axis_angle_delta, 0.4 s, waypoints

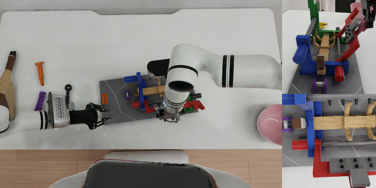R 225 -78 137, -17 -2 -99, 13 -99 0, 20. L 242 140 92, 14 -81 -57, -99 -16 -1, 22. Camera 145 3 861, 22 1 -98, -2 -100 -2

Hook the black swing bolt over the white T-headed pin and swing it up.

right position: 0.2 0.0 -0.3; gripper: 1.3
left rotation: 0.05 -1.00 -0.03 0.1; gripper: 2.2
